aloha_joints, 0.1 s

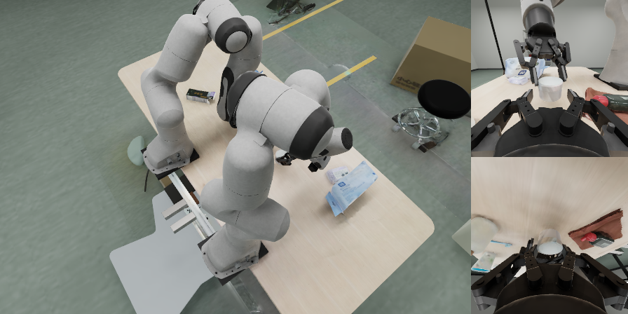R joints 30 2 -16 -154 57 136 -10, 334 -71 93, -19 54 -82, -94 -34 0, 54. L joints -11 33 1 -146 -102 98 134, 332 -46 64, 3 -99 -14, -100 -3 0, 76. Camera -184 -475 1094, 30 43 -85, 82 -57 0
[-0.184, 0.575, 0.010, -2.556, -1.774, 1.702, 2.345, 0.89, 0.524, 0.040, -0.271, -2.690, 0.996, 2.377, -0.168, 0.64]

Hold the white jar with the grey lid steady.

[-0.214, 0.596, -0.019, -2.533, -1.827, 1.720, 2.346, 0.89, 0.523, 0.040, -0.271, -2.690, 0.996, 2.377, -0.168, 0.17]
